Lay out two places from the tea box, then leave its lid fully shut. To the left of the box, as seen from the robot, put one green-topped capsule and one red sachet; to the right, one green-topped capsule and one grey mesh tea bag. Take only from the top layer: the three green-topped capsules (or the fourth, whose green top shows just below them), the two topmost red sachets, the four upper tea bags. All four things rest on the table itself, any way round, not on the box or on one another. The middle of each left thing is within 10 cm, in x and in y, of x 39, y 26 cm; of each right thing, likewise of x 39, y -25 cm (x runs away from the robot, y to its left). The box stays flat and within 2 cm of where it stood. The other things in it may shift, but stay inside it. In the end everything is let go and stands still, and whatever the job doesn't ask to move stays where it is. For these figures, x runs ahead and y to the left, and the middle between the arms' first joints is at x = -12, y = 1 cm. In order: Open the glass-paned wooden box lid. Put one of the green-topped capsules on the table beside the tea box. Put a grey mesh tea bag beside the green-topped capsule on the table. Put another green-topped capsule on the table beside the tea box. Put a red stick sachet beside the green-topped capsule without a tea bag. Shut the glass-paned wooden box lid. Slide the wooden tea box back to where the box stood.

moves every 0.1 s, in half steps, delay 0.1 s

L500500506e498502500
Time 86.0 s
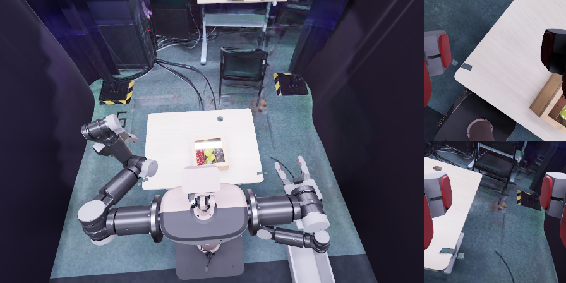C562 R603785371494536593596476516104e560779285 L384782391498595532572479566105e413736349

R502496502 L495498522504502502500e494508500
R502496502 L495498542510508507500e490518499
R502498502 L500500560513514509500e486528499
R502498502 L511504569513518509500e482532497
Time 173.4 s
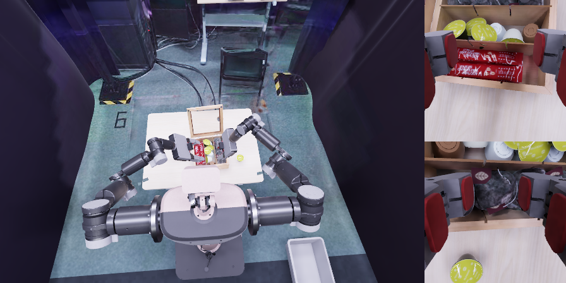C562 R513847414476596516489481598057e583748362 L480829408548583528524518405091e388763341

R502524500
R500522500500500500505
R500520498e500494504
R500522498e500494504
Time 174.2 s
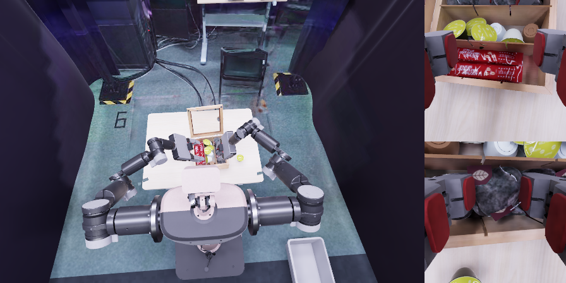C562 R512854415475595517491480598056e583749362 L480829408548583528524518405091e388763341

hold
R502502500500500500470
R502502500500500500470
R502502500500500498495
R500500498500500498509
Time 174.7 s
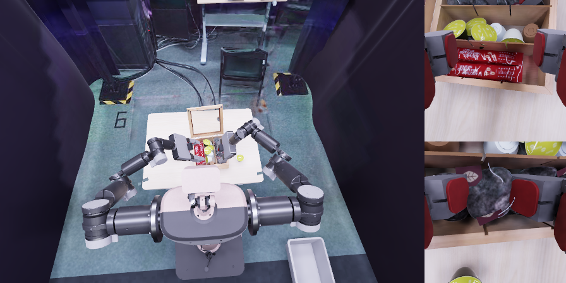C562 R513855415476596517491481598025e583749362 L480829408548583528524518405091e388763341

R498486500
R500474500
R502460500
R502452500
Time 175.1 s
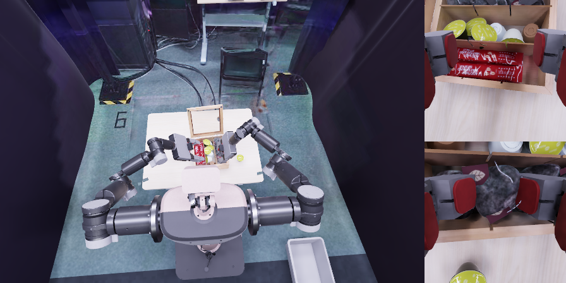C562 R513852414476596516490481598026e584748362 L480829408548583528524518405091e388763341

R500444502
R500438502
R500436504
R500434504
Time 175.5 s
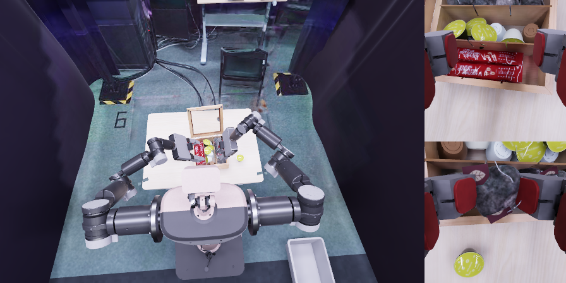C562 R514840414477596516489481598027e585744364 L480829408548583528524518405091e388763341

R498462502
R498490502
hold
hold
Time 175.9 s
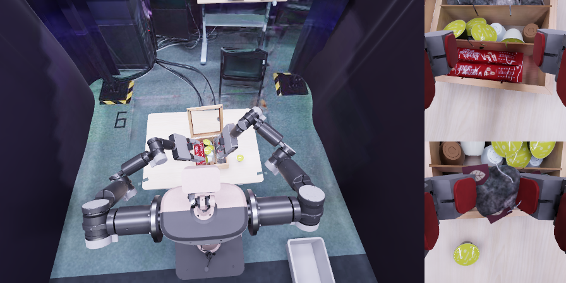C562 R513833415476596517489480597027e587741365 L480829408548583528524518405091e388763341

hold
R551500521500502498500
R601500543502506494500
R619500550504508494500
R617500550506508494500
R611508547504508494500
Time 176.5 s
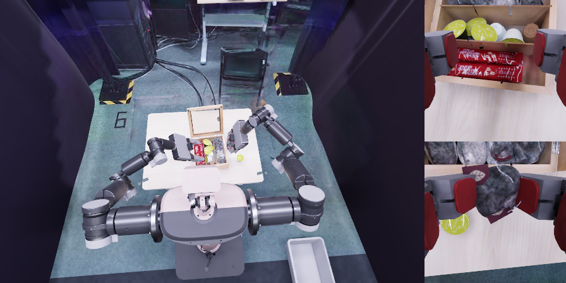C562 R533833423480596520493479597027e597741365 L480829408548583528524518405091e388763341

R602514541504506496500
R576532529502506496500e527524486
R555550522e511532487
R523570510
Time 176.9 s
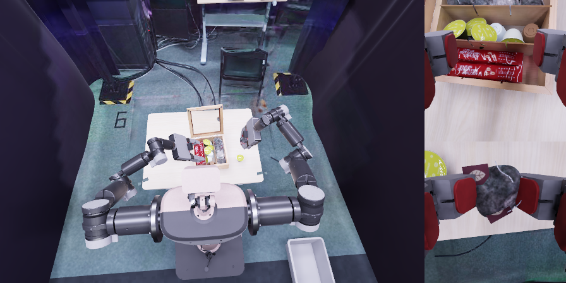C562 R553838431485596523497476597027e606743363 L480829408548583528524518405091e388763341

R510582503
R502580496
R500574496
R500554496
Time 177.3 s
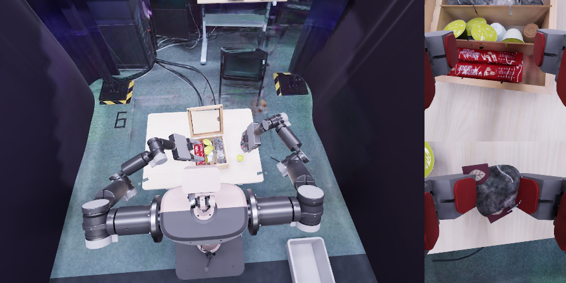C562 R555854432485596523497477597027e604749361 L480829408548583528524518405091e388763341

R500536496
R498518498
R498504500
hold
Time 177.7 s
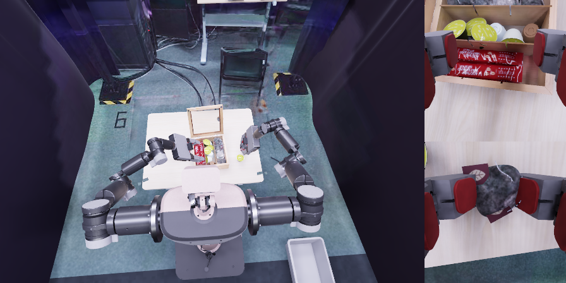C562 R555861432485596522497477597027e602751360 L480829408548583528524518405091e388763341

hold
hold
hold
R500500500502500500540 L528518476497500508468
R500500500502500500540 L557534452495502516468
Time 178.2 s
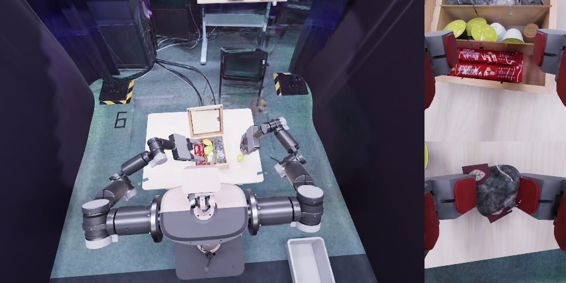C562 R555860432485596522497477597039e602751360 L481829407547584528524518405074e391763341

R502500498500500500518 L570536442495504516500e601510489
R500500500500500500505 L570538441495504518500e612510479
R502476498 L570540442493502516500
R502450496 L566538448493502514500
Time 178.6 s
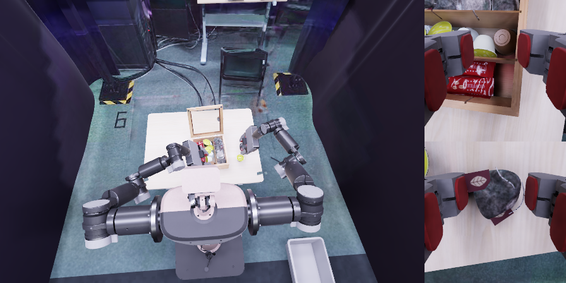C562 R554859431484596522496477597069e603751360 L496839394535591523520516403059e410764339

R498440496 L540544467497502510500
R494436494 L519548483e538518468
R483430485 L507546490e524528466
R471426478 L505542488
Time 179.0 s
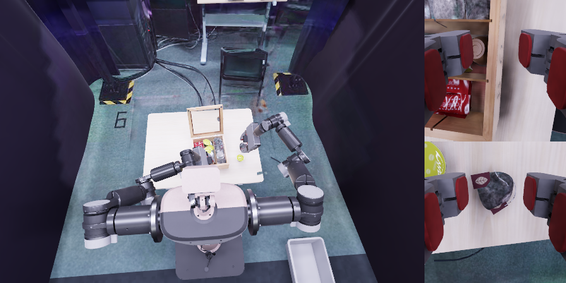C562 R553848429484596522496477597068e605749361 L501847390531593522519516403057e420764335

R457432477500498506500 L505522486
R447442478499498512500 L503506482
R433468478497496522500 L503500482e514516477
R421488479494494532500 L501502482e516518473
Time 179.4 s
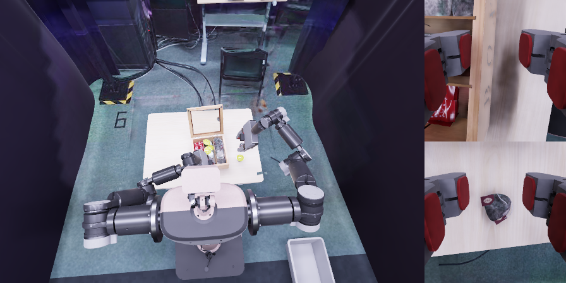C562 R543834425477595521497477597069e606747361 L502851387531593521519516403058e421767332

R413504478491494540500 L505502478
R407510478491494544500 L503500480
R407514476491494544500 L503500486
R407514478491494544500 L503500492
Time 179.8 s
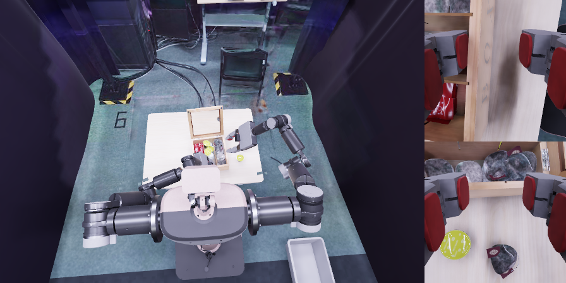C562 R525834421450585515498482598069e607754357 L502851384531593521519516403059e423770328

R449508487494496524500 L498490502
R486504493496500506500e486510495 L495478512e512492501
Re492506497 L497452514e514484507
L499432512
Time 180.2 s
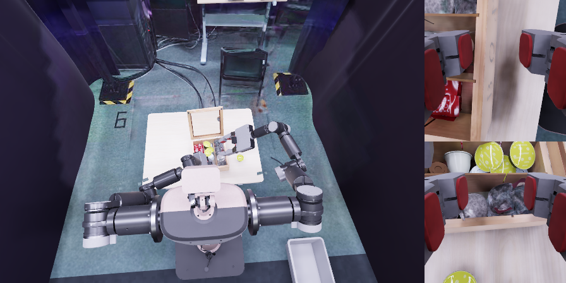C562 R516836418438577510499486599070e604759355 L501848384530593521519516403057e423769328

L496448536502500494500
L494468558505500490500
L491492578505500488500
L488506593507498484500
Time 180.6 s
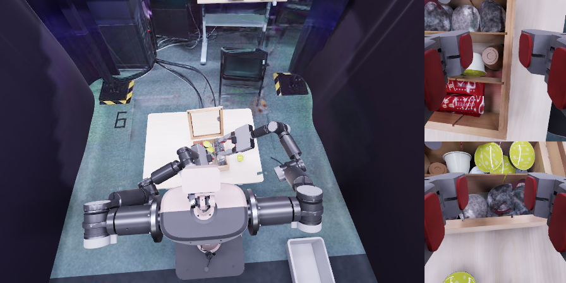C562 R516836418437577510498486599069e604759355 L502838393536590523519517403058e422766332

L484512597507498484500
L486512591507498486500e458478535
L490504555505498492500e470482526
L489502517
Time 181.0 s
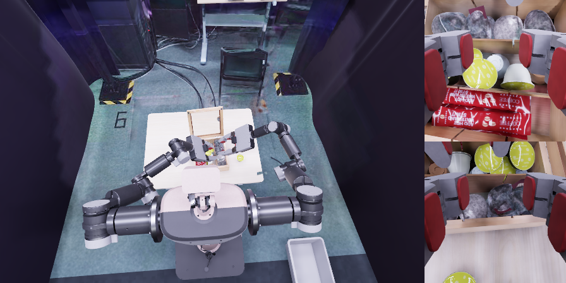C562 R516836418437577510498486599068e604759355 L499840412545585528522519404057e415763338

hold
hold
hold
hold
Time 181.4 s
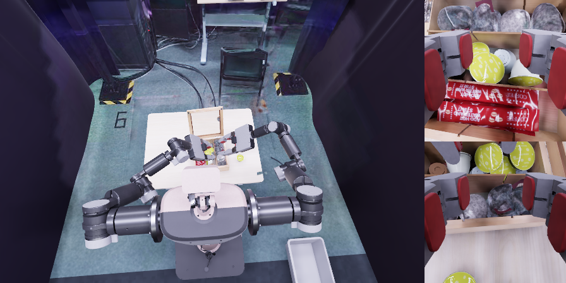C562 R516836418437577510498486599069e604759355 L498841413545585528523519405058e414763339

hold
hold
hold
hold
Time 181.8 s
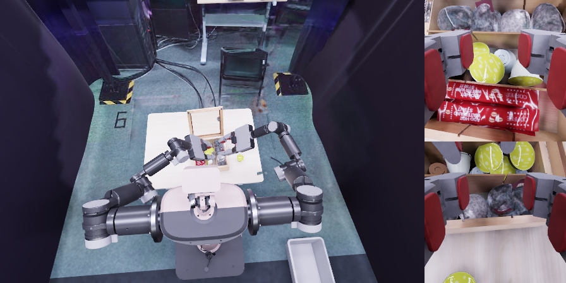C562 R516836418437577510498486599070e604759355 L498841413545585528523519405058e414763339

hold
hold
hold
hold
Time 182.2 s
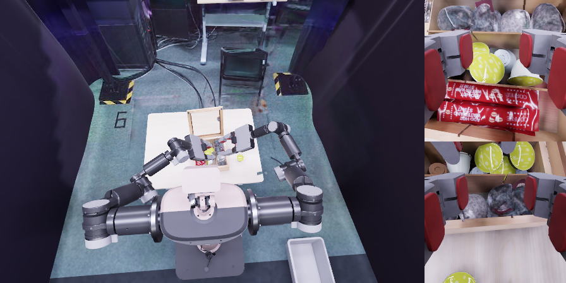C562 R516836418437577510498486599070e604759355 L498841413545585528523519405058e414763339

hold
hold
hold
hold
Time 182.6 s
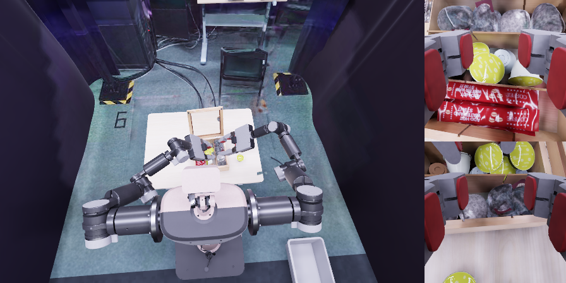C562 R516836418437577510498486599069e604759355 L498841413545585528522519405058e414763339

hold
hold
hold
hold
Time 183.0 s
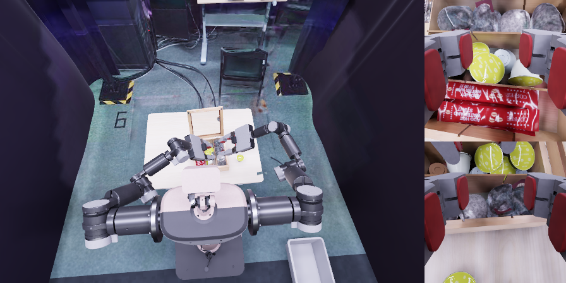C562 R516836418437577510498486599067e604759355 L498841413545585528522519405057e414763339

hold
hold
hold
hold
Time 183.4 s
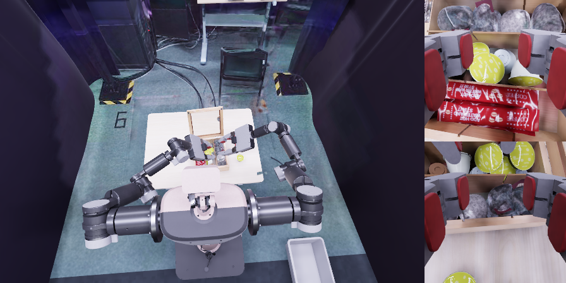C562 R516836418437577510498486599068e604759355 L498841413545585528522519405058e414763339

hold
hold
hold
hold
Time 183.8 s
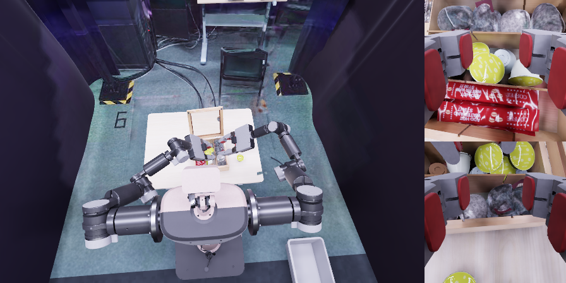C562 R516836418437577510498486599069e604759355 L498841413545585528522519405058e414763339

hold
hold
hold
hold
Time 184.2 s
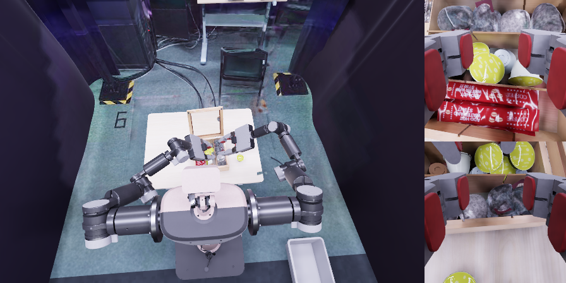C562 R516836418437577510498486599069e604759355 L498841413545585528522519405058e414763339

hold
hold
hold
hold
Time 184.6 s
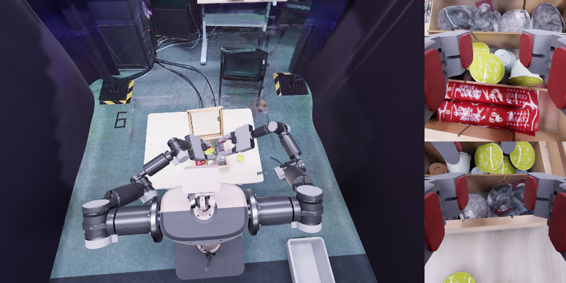C562 R516836418437577510498486599070e604759355 L498841413545585528522519405058e414763339

hold
hold
hold
hold
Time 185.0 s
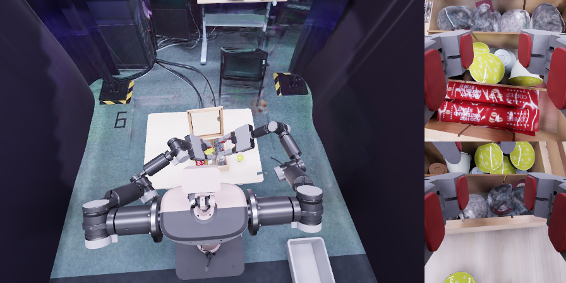C562 R516836418437577510498486599069e604759355 L498841413545585528522519405057e414763339

hold
hold
hold
hold
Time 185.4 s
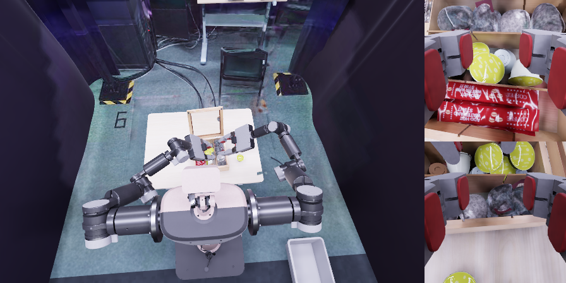C562 R516836418437577510498486599068e604759355 L498841413545585528522519405057e414763339

hold
hold
hold
hold
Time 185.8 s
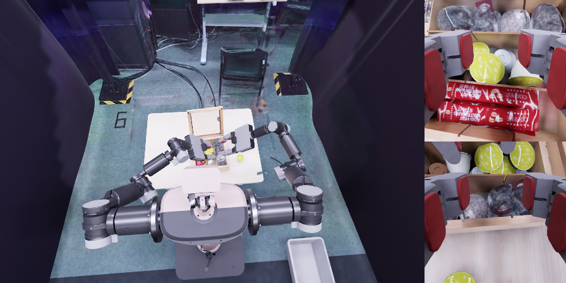C562 R516836418437577510498486599069e604759355 L498841413545585528522519405058e414763339

hold
hold
hold
hold
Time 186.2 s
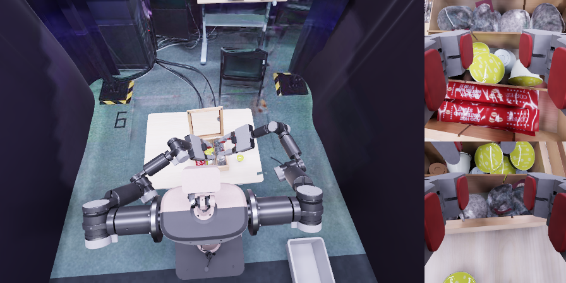C562 R516836418437577510498486599070e604759355 L498841413545585528522519405057e414763339

hold
hold
hold
hold
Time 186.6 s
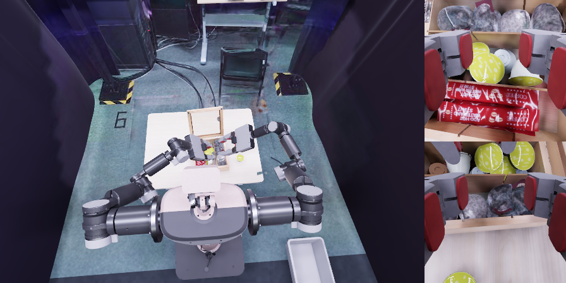C562 R516836418437577510498486599070e604759355 L498841413545585528522519405058e414763339

hold
hold
hold
hold
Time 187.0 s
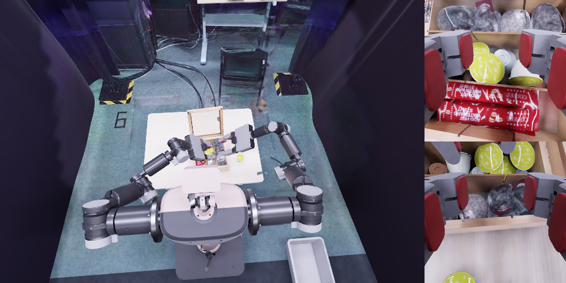C562 R516836418437577510498486599069e604759355 L498841413545585528522519405057e414763339

hold
hold
hold
hold
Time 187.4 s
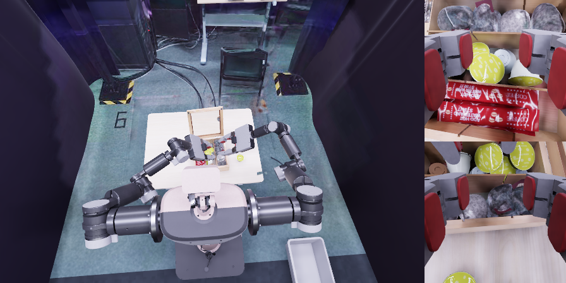C562 R516836418437577510498486599068e604759355 L498841413545585528522519405058e414763339

hold
hold
hold
hold
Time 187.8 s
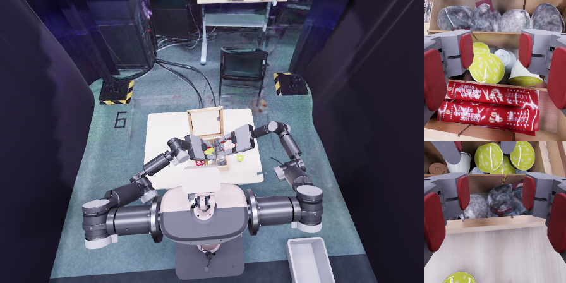C562 R516836418437577510498486599069e604759355 L498841413545585528522519405057e414763339

hold
hold
hold
hold
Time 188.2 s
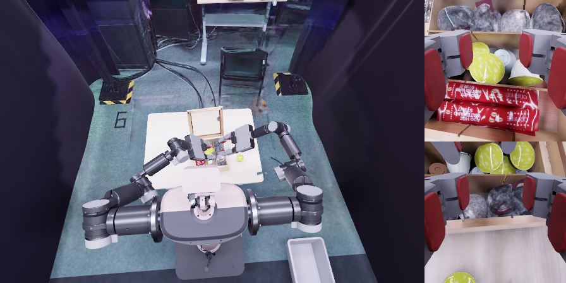C562 R516836418437577510498486599071e604759355 L498841413545585528522519405058e414763339

hold
hold
hold
hold
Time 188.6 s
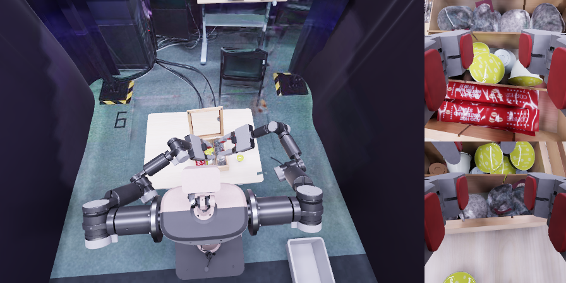C562 R516836418437577510498486599071e604759355 L498841413545585528522519405057e414763339

hold
hold
hold
hold
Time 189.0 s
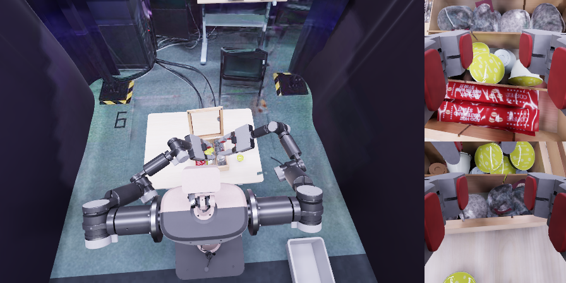C562 R516836418437577510498486599069e604759355 L498841413545585528522519405058e414763339

hold
hold
hold
hold
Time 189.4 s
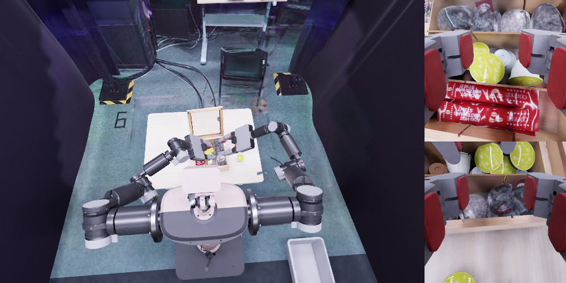C562 R516836418437577510498486599068e604759355 L498841413545585528522519405057e414763339

hold
hold
hold
hold
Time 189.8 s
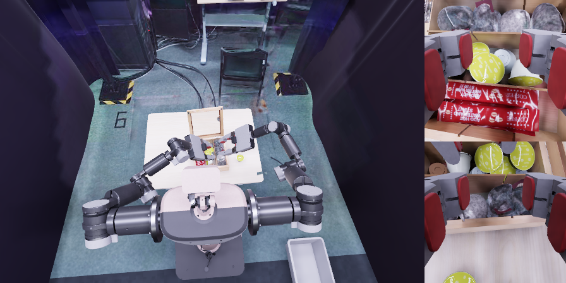C562 R516836418437577510498486599068e604759355 L498841413545585528522519405058e414763339

hold
hold
hold
hold
